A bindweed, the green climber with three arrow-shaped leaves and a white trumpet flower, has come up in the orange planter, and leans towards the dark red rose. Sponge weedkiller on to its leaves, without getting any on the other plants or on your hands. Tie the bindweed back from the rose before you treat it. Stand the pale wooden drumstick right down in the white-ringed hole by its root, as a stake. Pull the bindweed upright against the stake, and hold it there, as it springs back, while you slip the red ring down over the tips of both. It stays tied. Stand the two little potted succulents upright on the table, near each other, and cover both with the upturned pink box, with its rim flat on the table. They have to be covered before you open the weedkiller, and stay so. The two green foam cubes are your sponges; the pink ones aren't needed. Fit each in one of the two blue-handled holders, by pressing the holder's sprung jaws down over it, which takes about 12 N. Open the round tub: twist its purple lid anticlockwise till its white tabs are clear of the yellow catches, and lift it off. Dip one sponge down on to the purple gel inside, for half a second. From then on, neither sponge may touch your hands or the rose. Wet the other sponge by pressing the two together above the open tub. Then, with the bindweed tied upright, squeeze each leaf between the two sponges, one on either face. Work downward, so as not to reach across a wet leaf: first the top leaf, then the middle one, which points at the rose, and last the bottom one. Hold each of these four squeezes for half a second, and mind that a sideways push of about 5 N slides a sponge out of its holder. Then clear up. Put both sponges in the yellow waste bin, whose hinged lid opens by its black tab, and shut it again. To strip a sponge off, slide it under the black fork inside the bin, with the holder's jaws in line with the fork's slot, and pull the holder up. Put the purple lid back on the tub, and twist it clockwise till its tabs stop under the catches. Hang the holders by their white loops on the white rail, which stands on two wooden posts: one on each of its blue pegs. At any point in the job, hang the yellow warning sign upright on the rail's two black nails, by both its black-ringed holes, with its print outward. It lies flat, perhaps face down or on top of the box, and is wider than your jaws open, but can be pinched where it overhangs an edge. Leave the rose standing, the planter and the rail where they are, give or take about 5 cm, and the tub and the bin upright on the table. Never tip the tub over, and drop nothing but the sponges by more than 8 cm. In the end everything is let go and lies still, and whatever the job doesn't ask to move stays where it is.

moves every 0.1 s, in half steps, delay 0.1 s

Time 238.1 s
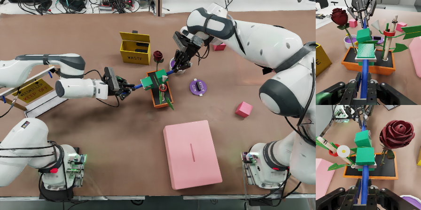C570 R522719378451577460467526591016e596610306 L470723354576559529536499407015e316652321

R491496486 L531494521
R490494488498500504490 L532492523504500499490
R487494487 L532490523
R488494489 L531490521
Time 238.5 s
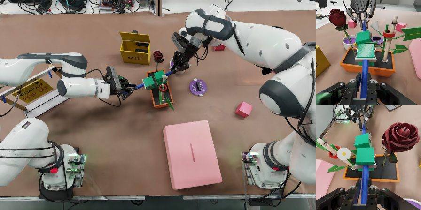C570 R520719376450577460467526591016e596610306 L472723355576559529536500407015e318652323

R490494490 L527490520
R490494490 L522492518
R491494492 L518494516
R491494492 L516494516
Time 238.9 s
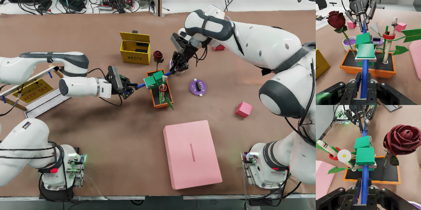C570 R519719376450577460466526591016e596610306 L474723356576559529535501406015e319652324

R491494492 L516494513
R491494492 L515494511
R492494491 L513494510
R494494492 L513494510
R494494492 L513494510
R494494492 L513494510
R494494492 L513494510
R494494492 L513494510
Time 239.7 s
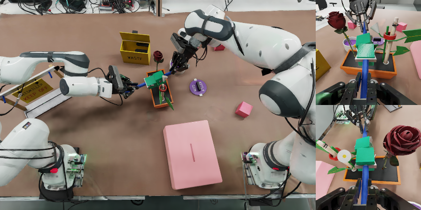C570 R519719376450577460466526591016e596610306 L474723356576559529535501406015e320652325

R494496492 L510494510
R494496492 L508494506
R494496492 L505494506
R494496492 L505494506
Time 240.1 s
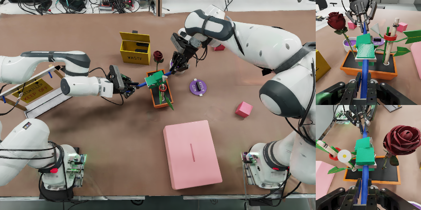C570 R519719376450577460467526591016e596609305 L475723357575559529535501406015e320652326

R494496492 L505494506
R507496499 L490500500
R524494507 L475506495
R551490518 L451512475501496502490
R577488530 L430518456504496505490
R578486529 L431518448505498506490
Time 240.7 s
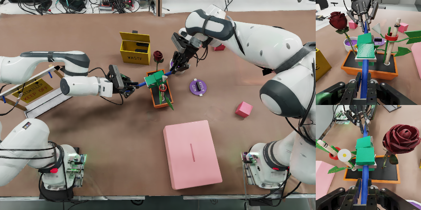C570 R521719376449577460468526591016e596609306 L474723357575559530536501407015e319652324

R592490523497496503490 L448520421509498514490
R597494513493490504490 L469520403514496520490
R604498510490488503490 L488518385518496524490
R586500507491488502490 L495508406515498519490
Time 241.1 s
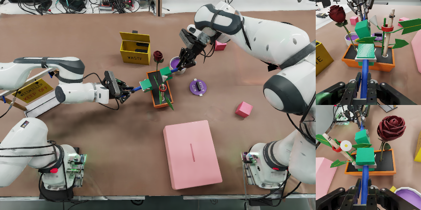C570 R529718380447575459469527591016e599608307 L468725350571562534539506408015e315652320

R585518490488486502490 L504504408515498519490e529444510
R584536467486484501490 L511504413518498519490e549434525
R590552452484480503490 L518506405519496523490
R576548460487482500490 L511510419517500520490
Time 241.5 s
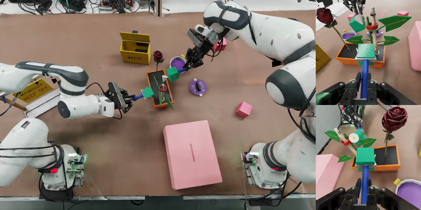C570 R538718378446570453466532588016e602608310 L472724338565565540541515410015e318650323

R570554455487482500490 L516514416516500523490
R562558449486484501490 L516518422516498526490
R561566436483482501490 L521518418520494527490e652386549
R553556451487484500490 L512516433518496522490e631386529
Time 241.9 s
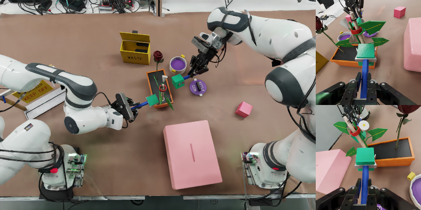C570 R544724371446565446461537584016e602609312 L478722327559567545541523412015e330647331

R544554446486484501490e500522528 L520518439522496523490
R534550441484484503490e499524530 L524520454524494526490
R529548435481482505490 L529520466526492528490
R532544445484484503490 L532514476525494524490e666392487
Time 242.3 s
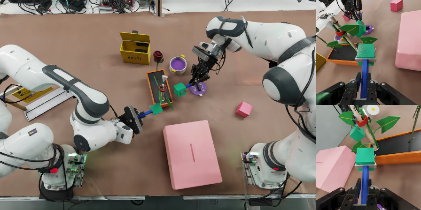C570 R546731362448560440457543580016e601611313 L483723316551570551541532415015e350640339

R521534457487486503490 L532512495522494518490e640400475
R511522470491488502490 L524510514521494513490
R502512475493488504490 L514512530520494512490
R500508482494490502490 L505516535516494510490
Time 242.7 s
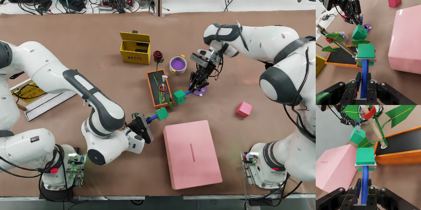C570 R545735354450556434454547575016e600613315 L491724311544570556540541418015e370633341

R501508486494492502490 L498518533513494510490
R504508489494494502490 L496518529513494510490
R504508492496494501490 L496516527513496510490
R502508493496494501490 L496514524513496510490
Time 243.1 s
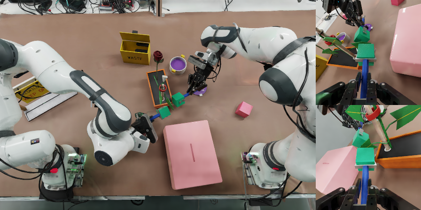C570 R543734351451554432452548573016e599613314 L493725313542570559541543420015e376631340

R502508493496496501490 L499512524513496510490
R502508496494496499490 L496510524512498508490
R507508499494496499490 L492508525514498507490e523442465
R511510504 L486506524512498505490e515442464
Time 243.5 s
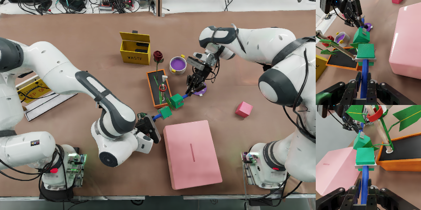C570 R541734349451553431450548572016e599613314 L495726313540570559541544420015e380631340

R514510507 L482506525512498505490
R514510507 L482506525512500505490
R514510507 L482506522512500505490
R514510507 L484506521511500504490
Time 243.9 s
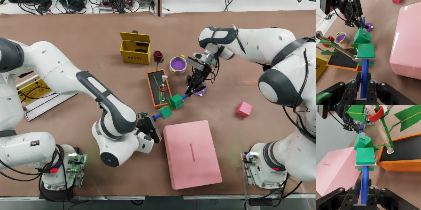C570 R541734349451553431450548572016e599613314 L495726313539570560541545421015e381631339

R514510507 L484508521511500504490
R515510509 L484508521509500505490
R513510510 L483508520509500505490
R512508511 L483508520509500505490
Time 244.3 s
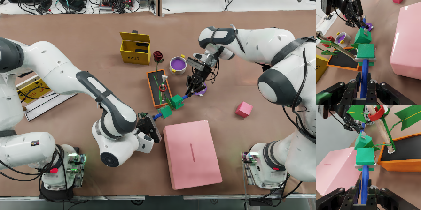C570 R541735348452552430450549571016e599613314 L495726313539570560541546421015e381630339

R509506511 L484508521509500505490
R509502511 L484506521511500504490
R508502509 L484506521511500504490
R508502506 L484506521511500504490
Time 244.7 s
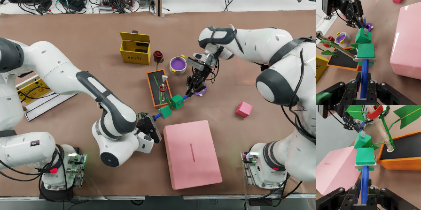C570 R542735349452552429450550571016e598614315 L495726313539570560541546421015e381630339

R508502506 L484506521509500505490
R507502505 L485508520509500505490
R505502503 L485506520511500504490
R505502503 L487504519510500502490
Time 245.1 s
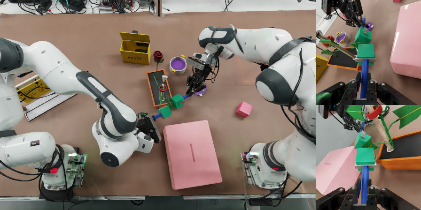C570 R542735349452552429450550571016e598615315 L495726314539570560540546421015e381630339

R505502503 L487504519510500502490
R505502503 L488502517510500502490
R504502502 L487502519510500502490
R504500502 L487504519508500504490
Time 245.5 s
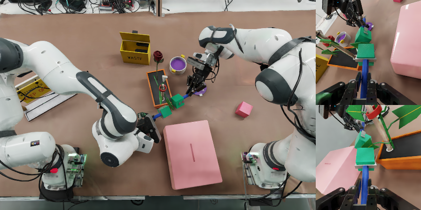C570 R542735350452552429450550571016e598615315 L495726314539570560541546421015e381629339

R503500500 L488504517508500504490
L488504517508500504490
L487504519508500504490
R503500497 L487504519509500505490
R492498491 L496504524510500502490
R486498486 L504506530510500502490
R484498484 L507504531510500502490
R479496481 L511502532510500502490
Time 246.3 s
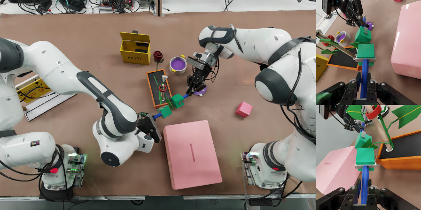C570 R542735350452552429450550570016e598615316 L495727314538570560541546421015e381629339

R476494481 L513500531511502501490
R475494482501502502490 L513498531511502501490
R473492483 L513498531511504501490
R473490486 L511496532513504503490
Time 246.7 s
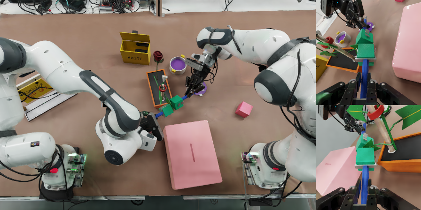C570 R540735348453551428448550569016e597615315 L498727316538570561542545421015e383630339

R473490486500504503490 L511496532514504501490
R475490489 L507496531514504501490
R480490491 L503496526514506501490
R482492494 L500496526513506503490
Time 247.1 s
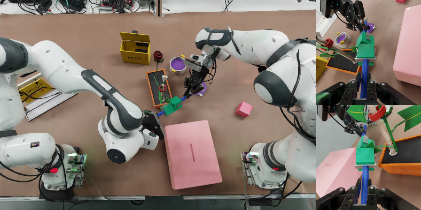C570 R539735346454551427447550569016e597615315 L499727317537570561543545422015e384630339

R483492496 L499496524513506503490
R483492496 L499496524513506503490
R483492496 L498496525513506503490
R483492496 L498496525513506503490
R486492496 L498496525513506503490
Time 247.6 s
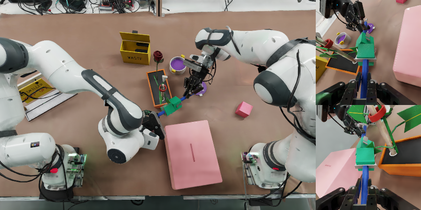C570 R538735346453550427447550569016e597615315 L500727317537570561543545422015e384630338

R489494496 L498496525513506503490
R492494496 L498496525513506503490
R492494496 L498496525513506503490
R493494495 L498494523513504503490
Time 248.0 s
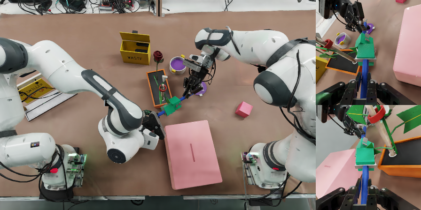C570 R538735346453551428448550569016e596615314 L500727317538570561542546422015e384629338

R493494495 L498494520511502501490
R493494495 L498494520510500500490
R493494495 L500492518507500499490
R493494495 L500492518507500499490
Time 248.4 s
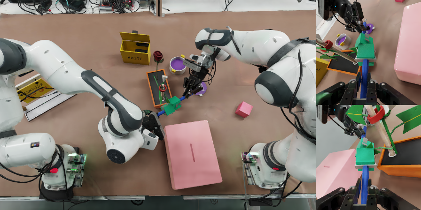C570 R538735346452551428449550570016e597615314 L499727318538569562540548422015e385626336

R493494495 L500492518507500499490
R493494495 L500492518507500499490
R507498505 L485494507
R523502515502502499490 L469496497506500501490
R548506530 L449492485505502503490
R574510545 L430488475504506507490
R577510546 L430486475504506507490
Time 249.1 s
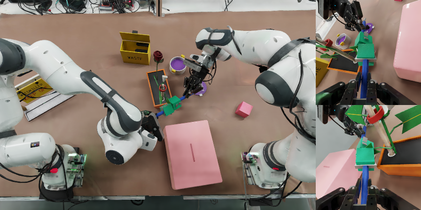C570 R538735347451552429450550571016e597614314 L497727316538569562539549422015e384625336

R588502544500502497490 L429484483502514519490e436468483
R592492536500502497490 L431484492504524530490e429468480
R578464516499512493490 L437478503503530539490
R564436499500524487490 L441474513505532540490
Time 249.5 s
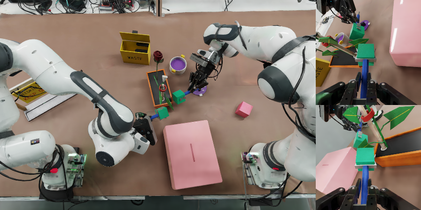C570 R546734355447553434456550575016e601613316 L490726313538571559527552419015e377623335

R548434486498520488490 L453478513504524530490
R535420479501528486490 L455476521503524532490
R528414474503534482490 L452472527504526536490
R525414474502540477490 L451462541505530540490e426484473
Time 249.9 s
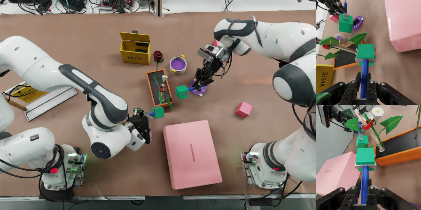C570 R550725356441555441469552579016e608605309 L485723317534576555505557418015e367621333

R523410471504544476490 L452454555504532543490e422484471
R521412472504544476490 L455450568504532543490
R523416471502542475490 L460448580506530542490
R526438476502528480490 L472458560504522530490
